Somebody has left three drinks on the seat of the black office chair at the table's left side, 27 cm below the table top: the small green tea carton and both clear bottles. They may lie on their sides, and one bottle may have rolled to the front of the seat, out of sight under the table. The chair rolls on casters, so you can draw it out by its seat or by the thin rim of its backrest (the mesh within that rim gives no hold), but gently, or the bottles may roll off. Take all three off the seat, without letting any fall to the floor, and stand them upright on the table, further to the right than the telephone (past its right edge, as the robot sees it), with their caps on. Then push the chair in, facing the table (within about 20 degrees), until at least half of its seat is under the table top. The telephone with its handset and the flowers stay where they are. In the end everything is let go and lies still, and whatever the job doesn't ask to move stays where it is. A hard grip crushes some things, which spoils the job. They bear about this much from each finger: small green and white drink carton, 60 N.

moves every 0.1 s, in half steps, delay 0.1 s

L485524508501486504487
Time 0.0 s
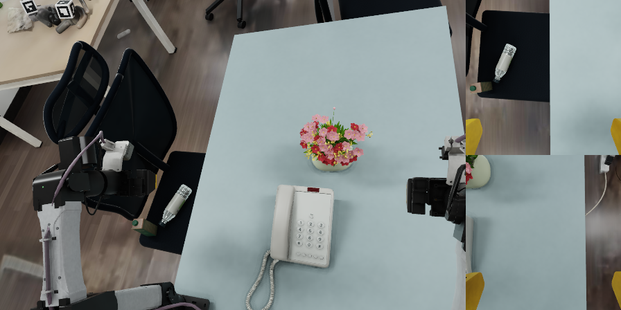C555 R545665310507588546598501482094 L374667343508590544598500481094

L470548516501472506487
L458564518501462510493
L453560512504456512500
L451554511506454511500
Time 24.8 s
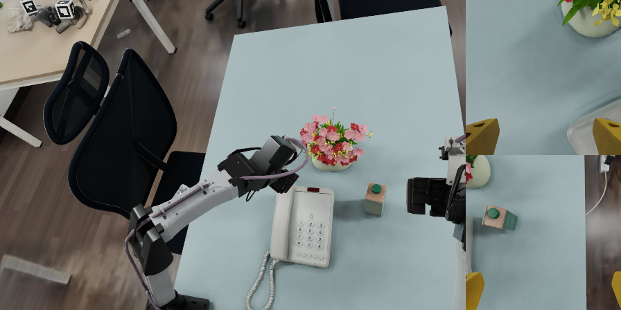C555 R545666310507588546598501482094 L457709360509586550567532433068

L415494515485526512500
L417492511485526510500
L418492509485526510500
L418496509487526508500
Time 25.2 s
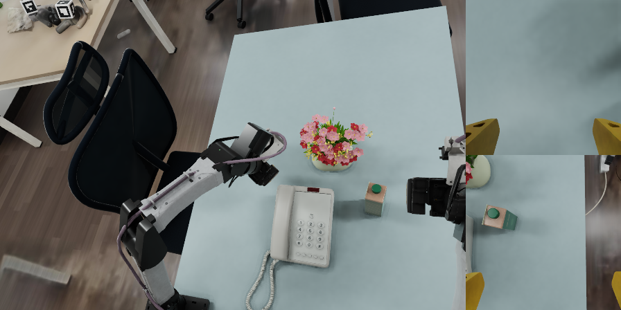C555 R545666310507588546598501482094 L445711366506589544560533427068

L418498507489526506500
L416500505489526506500
L422498504490526503500
L424498504492526501500
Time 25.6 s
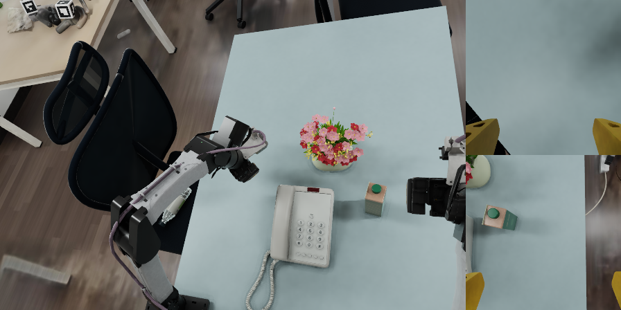C555 R545666310507588546598501482094 L429715372503593537551531420068

L426500502494526499500
L426502502494524499500
L425502500494524497500
L427504498496524497500
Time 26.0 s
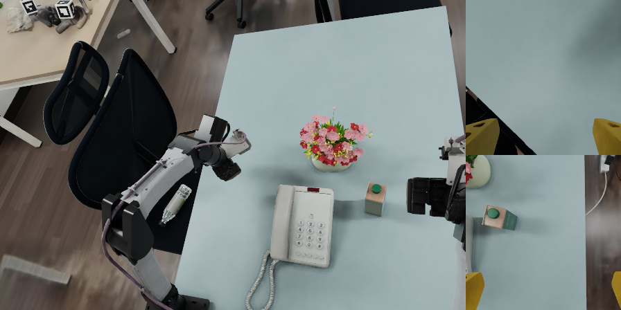C555 R545666310507588546598501482094 L415718376502594533544529415068

L427504496497522494500
L429504493499522494500
L428504491499520492500
L430506489499520492500
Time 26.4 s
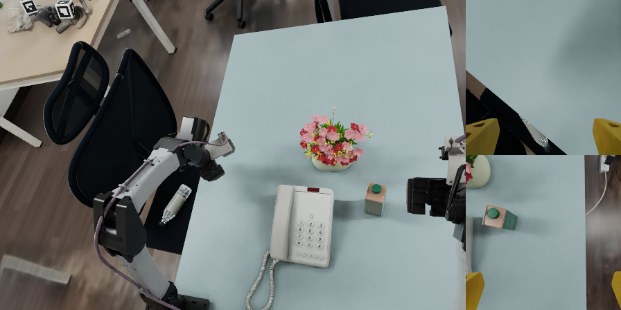C555 R545666310507588546598501482094 L401723379503595531540528412068

L432508489501518492500
L434510487503518492500
L433510483503516490500
L435508480503514490500
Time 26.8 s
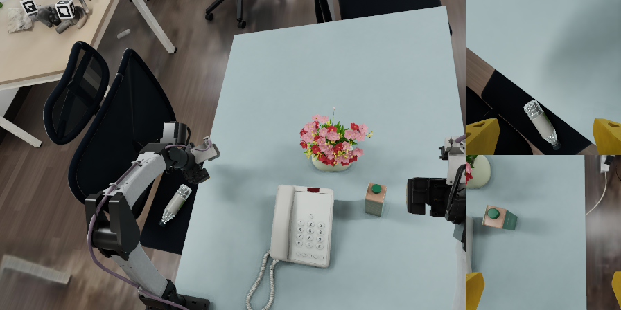C555 R545666310507588546598501482094 L387728380505595531537527411068

L437510480505512489500
L439510480506512487500
L441512478506510487500
L443514477508508487500
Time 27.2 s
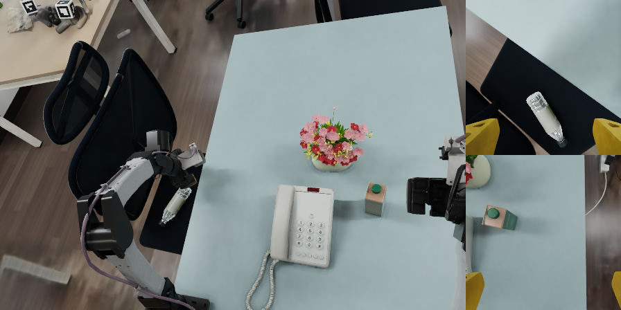C555 R545666310507588546598501482094 L375732380507594532537528411068

L445518477508506485500
L446526471506504485500
L448530471506502483500
L451538466504502483500
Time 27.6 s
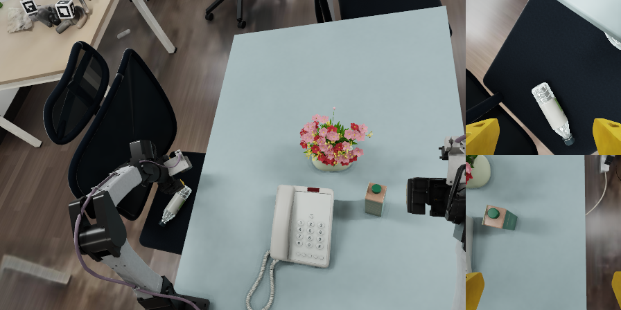C555 R545666310507588546598501482094 L362737380508592538541531414068

L453548464504498481500
L455558462501496480500
L458562457499494480500
L460562457499492478500
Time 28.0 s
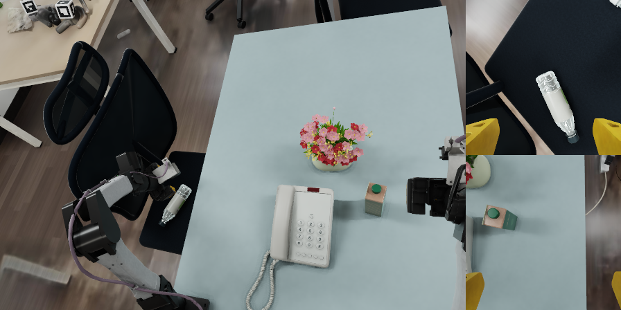C555 R545666310507588546598501482094 L349743378509590543547534419068

L460560459501490478500
L464558458501490478500
L466560458501488476500
L468560460501486476500
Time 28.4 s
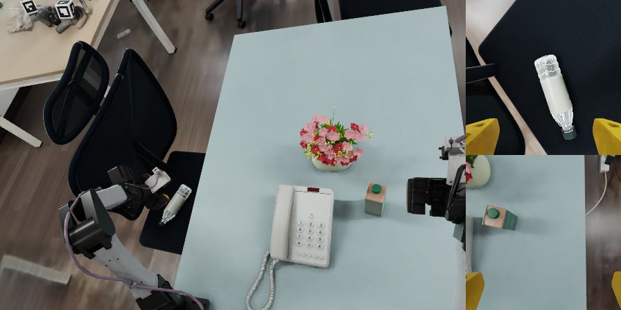C555 R545666310507588546598501482094 L337752375509588546557533425068

L468562460501484474500
L473564461501482474500
L475566465500478472500
L475566467502478471500
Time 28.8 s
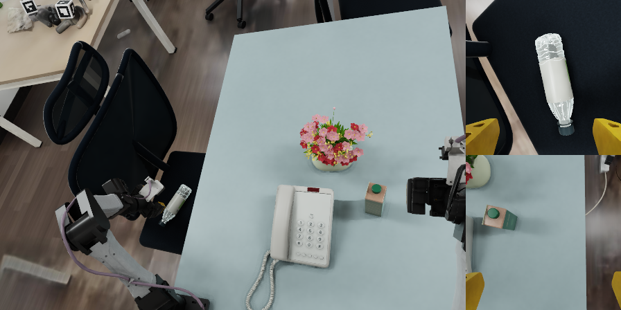C555 R545666310507588546598501482094 L326763370509587548568530433068

L478568475503478473500
L482560486503480475500
L494538497503486479500
L501526510506492483500
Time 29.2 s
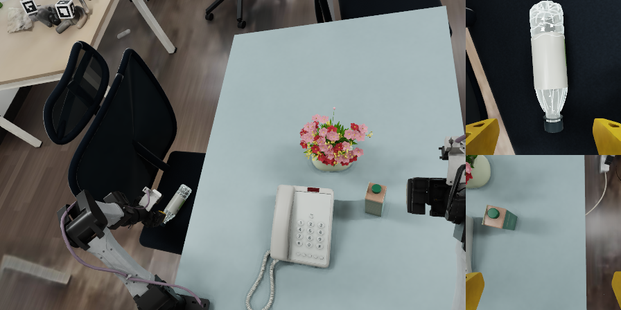C555 R545666310507588546598501482094 L321776366510588547578522441068

L506520517508496487500
L510524517509498489500
L516522512506500487500
L517516510504500487500
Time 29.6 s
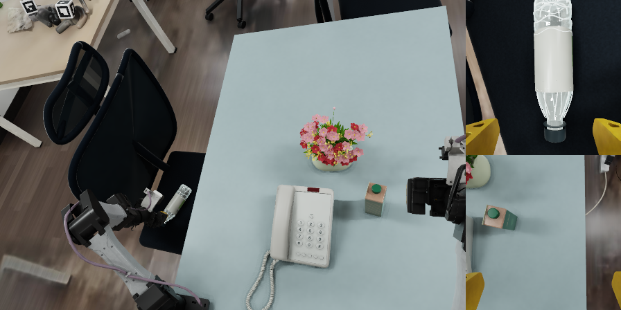C555 R545666310507588546598501482094 L320781368510587548579523443068

L516510512505500489500
L514506512507502491500
L513508510507502491500
L515510510505502489500
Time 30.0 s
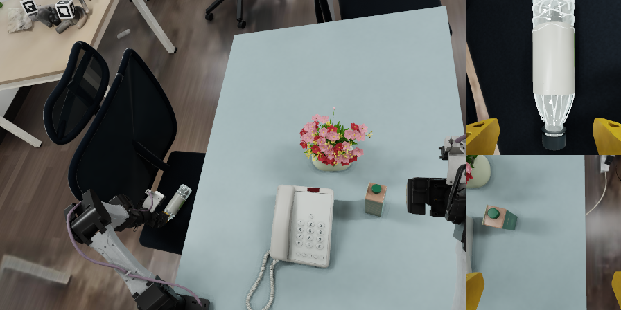C555 R545666310507588546598501482094 L320784369510587549580522445068

L517508510505502489500
L517500508505502489500
L517496508505502491500
L517492508505502491500
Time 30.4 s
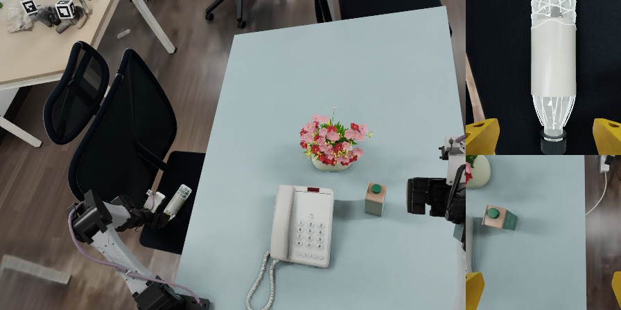C555 R545666310507588546598501482094 L319786369510587549581522445068

L517492508505502491500
L519492506505504491500
L519492506505504491500
L517494506505504491500
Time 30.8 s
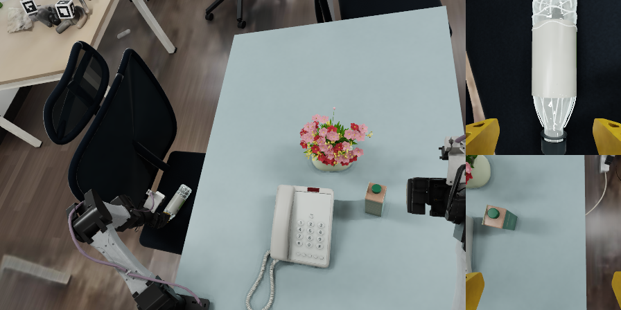C555 R545666310507588546598501482094 L320786369511586549581521445068

L515494504503502494500
L510496503
L506498499
hold
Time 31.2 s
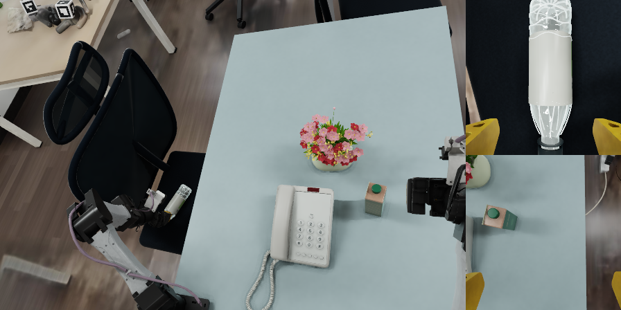C555 R545666310507588546598501482094 L322786370514585551581520445068

hold
hold
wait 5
L495528505500500500522
L492552513500502500522
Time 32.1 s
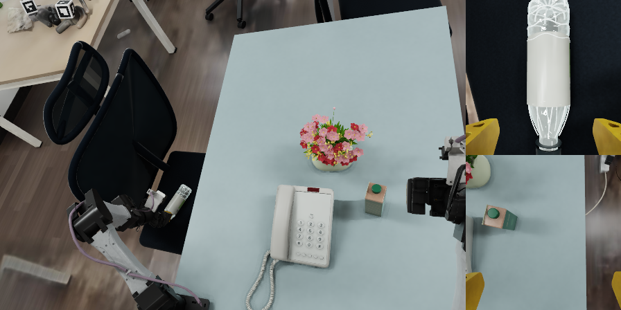C555 R545666310507588546598501482094 L322786370514585551581520445073

L490572517498502500511
L494558513
L494544519
L493534527
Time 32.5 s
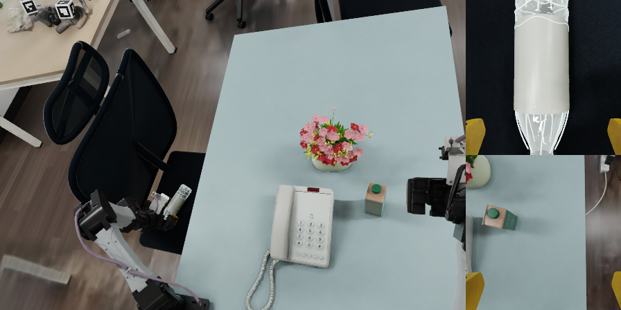C555 R545666310507588546598501482094 L322795370515586549581517444089

L496534529
L501536520
L500532516
L496528515
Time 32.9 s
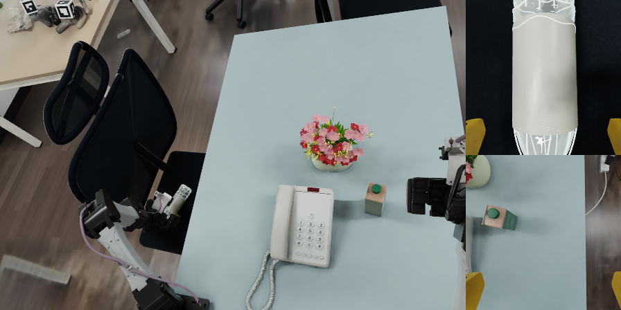C555 R545666310507588546598501482094 L322800373516585550580518444089

L494526517
L496526517
L496526515
L498522512
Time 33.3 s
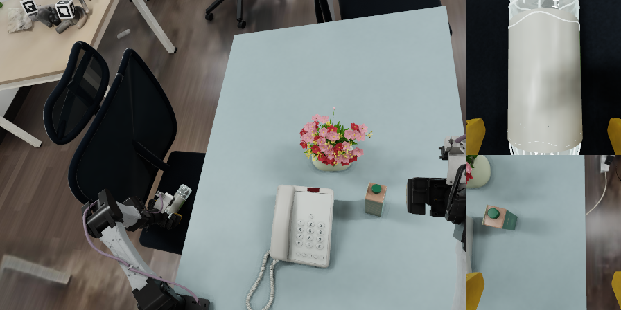C555 R545666310507588546598501482094 L322802374516585550581518444089

L495518511
L493514509
L493510509
L493510509
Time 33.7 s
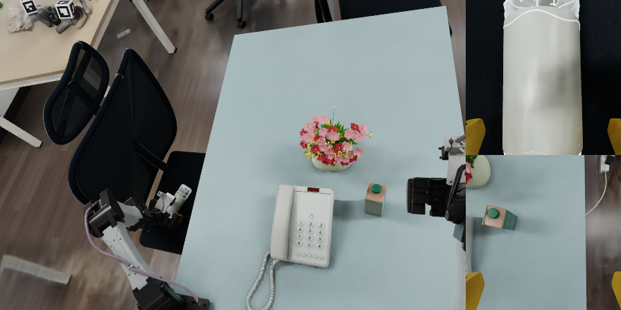C555 R545666310507588546598501482094 L322803375516585550581518444089

L493510507
L495510507
L497510504
L498506502
L498504502
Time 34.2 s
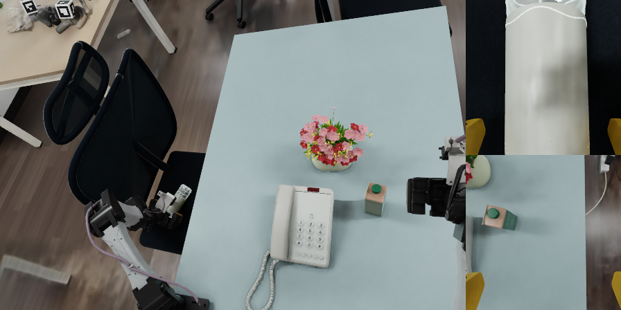C555 R545666310507588546598501482094 L322805376515585550580519444089

hold
hold
L500500500500500500460
L502500500500500500460
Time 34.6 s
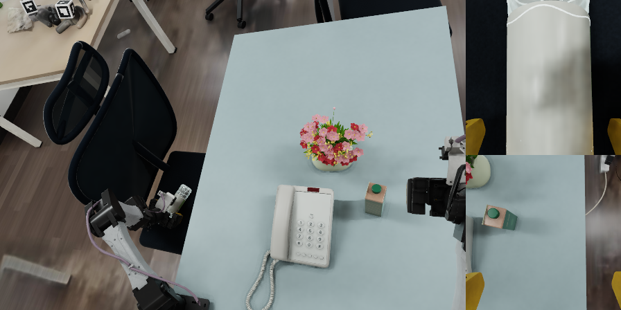C555 R545666310507588546598501482094 L321805376514585550580519444079

L502500500500500500460
L502500500500500500460
L502500498500500500460
L500500498500500500460
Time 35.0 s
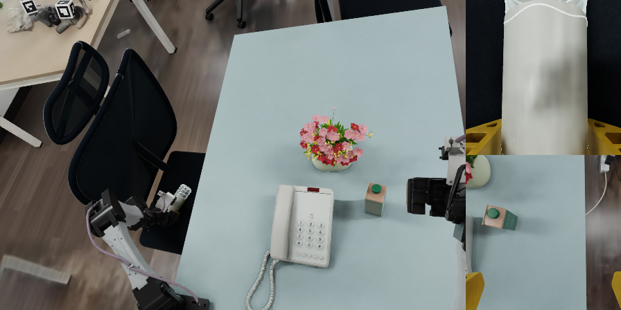C555 R545666310507588546598501482094 L321805376514585550580520444051

L502500498500500500460
hold
hold
L502502498
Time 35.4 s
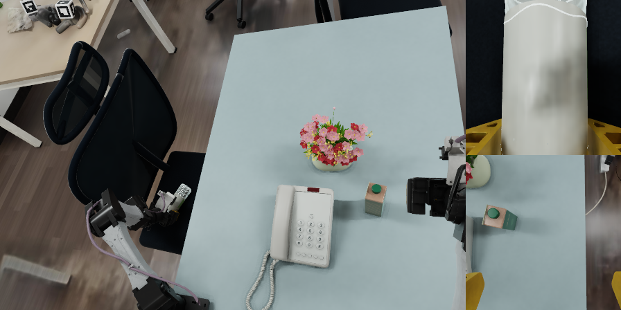C555 R545666310507588546598501482094 L321805376514585550580520444051

L501502496
L501502496
L504502497
L502502498
L501502496
L501502496
L502502498
L502502498
L502502498
hold
L502480498
L502458498
L502420502
L498382512503502504490
L500344528503508508490
